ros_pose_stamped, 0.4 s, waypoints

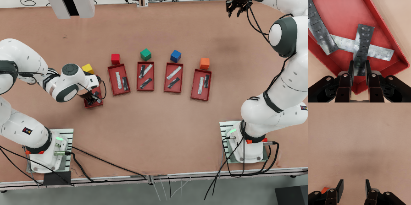R 621 -515 249, 0 0 -100, -1 -100 0, 44. L 243 320 15, 0 0 -100, -42 -91 -1, 21. Camera -308 -25 1214, 40 -2 -92, -5 -100 0
right_pose: {position: {x: 0.6213, y: -0.5146, z: 0.2488}, orientation: {x: 1.000, y: -0.007, z: 0.001, w: 0.000}}
right_gripper: {position: 0.0444}
left_pose: {position: {x: 0.2433, y: 0.3200, z: 0.0154}, orientation: {x: -0.977, y: 0.214, z: -0.002, w: 0.003}}
left_gripper: {position: 0.0215}

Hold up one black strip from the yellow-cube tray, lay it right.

right_pose: {position: {x: 0.6210, y: -0.5147, z: 0.2488}, orientation: {x: 1.000, y: -0.006, z: -0.002, w: 0.001}}
right_gripper: {position: 0.0452}
left_pose: {position: {x: 0.2432, y: 0.3200, z: 0.0335}, orientation: {x: -0.976, y: 0.219, z: -0.001, w: 0.006}}
left_gripper: {position: 0.0002}
